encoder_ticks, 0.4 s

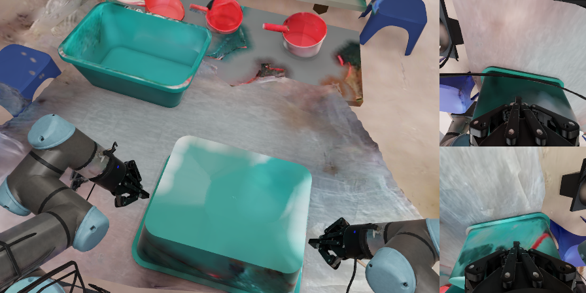R joints 49 -119 140 -96 -64 -122, 309 -248 146, 10 49 -87, -98 22 1, 0. L joints 69 -113 146 -141 -115 54, 315 212 150, 10 -50 -86, 98 20 0, 0. Camera -6 1 956, 55 6 -84, 24 -97 9
2607,694,3644,958,1321,663,0,2838,768,3713,444,735,2666,0

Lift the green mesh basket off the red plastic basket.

2617,694,3648,949,1323,674,0,2826,771,3718,433,739,2654,0
